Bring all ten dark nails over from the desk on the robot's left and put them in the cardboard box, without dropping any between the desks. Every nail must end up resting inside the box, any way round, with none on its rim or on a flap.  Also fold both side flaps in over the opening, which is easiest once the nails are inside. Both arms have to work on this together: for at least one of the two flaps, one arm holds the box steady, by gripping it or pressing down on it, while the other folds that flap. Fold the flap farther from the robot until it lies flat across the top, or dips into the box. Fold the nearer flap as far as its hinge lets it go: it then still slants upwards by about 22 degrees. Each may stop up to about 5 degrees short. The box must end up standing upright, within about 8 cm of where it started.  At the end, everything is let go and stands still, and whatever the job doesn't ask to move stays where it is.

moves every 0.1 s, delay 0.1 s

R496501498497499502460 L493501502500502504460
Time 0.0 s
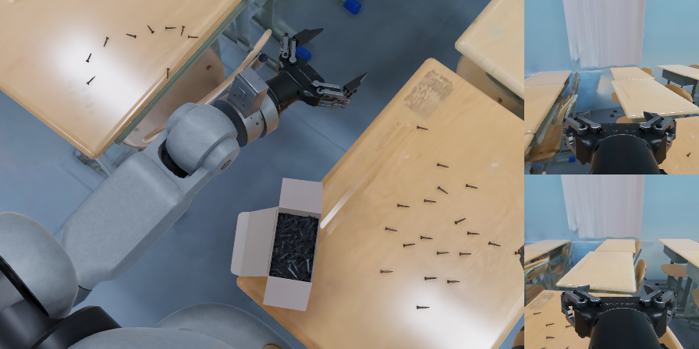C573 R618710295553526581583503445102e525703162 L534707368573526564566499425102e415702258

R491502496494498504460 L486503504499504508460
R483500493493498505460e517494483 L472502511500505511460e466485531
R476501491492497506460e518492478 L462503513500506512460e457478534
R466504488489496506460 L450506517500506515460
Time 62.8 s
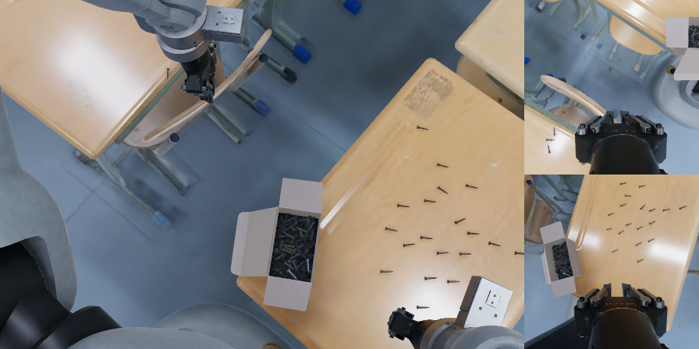C573 R550724264492597524590517460020e601664169 L476735361511599497491498400014e430582339

L462501569501491504500e491518507
L464502570502491503500
L465504571502493503500
L468514561502494503500
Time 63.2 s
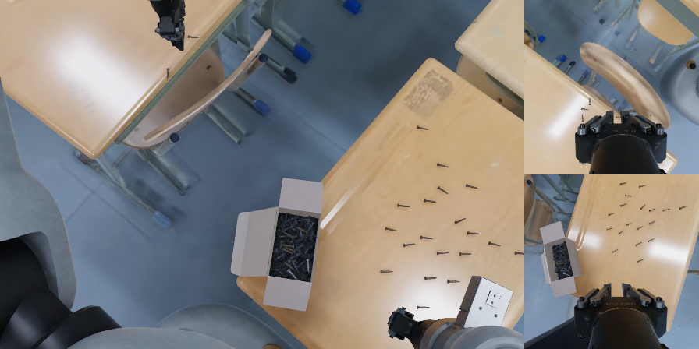C573 R550724264492597524590517460020e601664169 L462736387507600498502498400014e429589342

L471522555502494503500e509539513
L481527535501496501500e508538511
L487529524
L494523510
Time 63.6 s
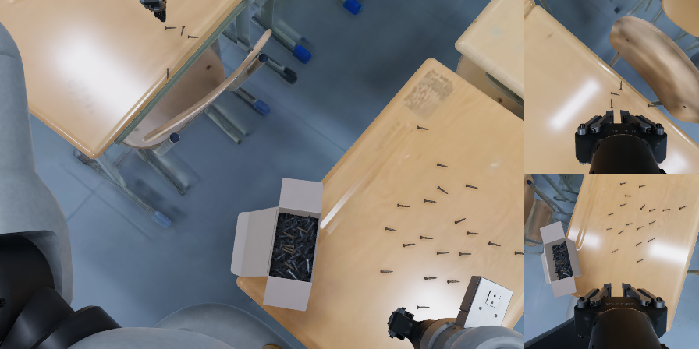C573 R550724264492597524590517460020e601664169 L452746405504600500509499400014e433602347

L497514504
L500506502
L500502500
hold
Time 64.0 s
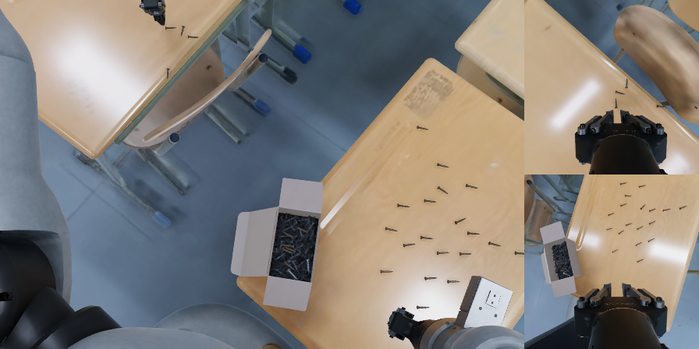C573 R550724264492597524590517460020e601664169 L451751407504600500509500400014e435608348

hold
L502505500
L504510500
L503513500
L502513501
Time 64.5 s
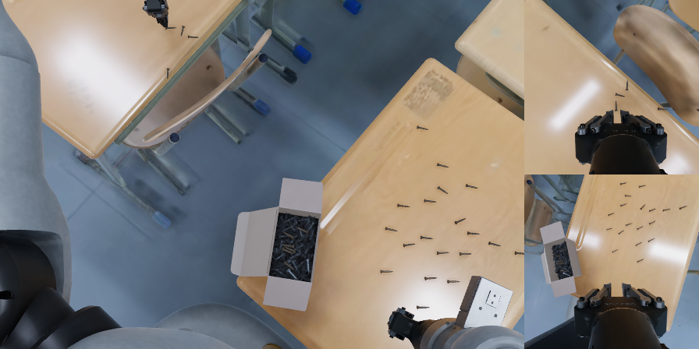C573 R550724264492597524590517460020e601664169 L452753407504600500509499400014e436610348

L500510501
L499506501
L499504501
L500503500
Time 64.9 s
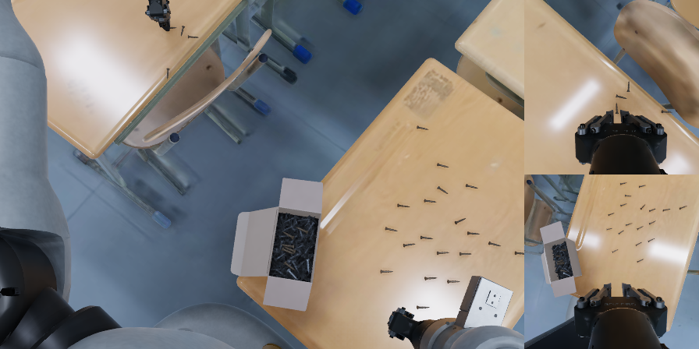C573 R550724264492597524590517460020e601664169 L453757407504600500509500400014e437613349

L500502500500500500495
L500502500500500500495
L500502500500500501487
L499502499500500501490
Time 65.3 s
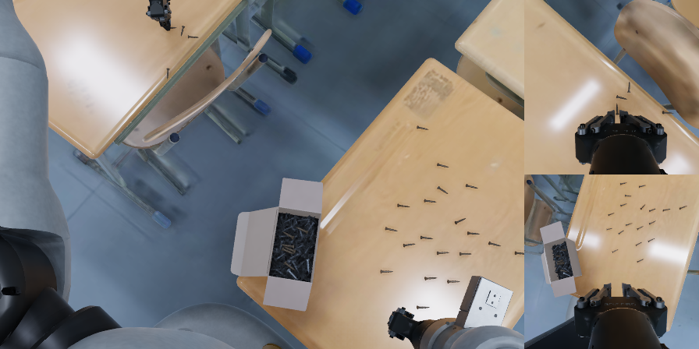C573 R550724264492597524590517460020e601664169 L453758407504600500509500400007e438614349

L499500499
L498498499
L498499498
L497500498
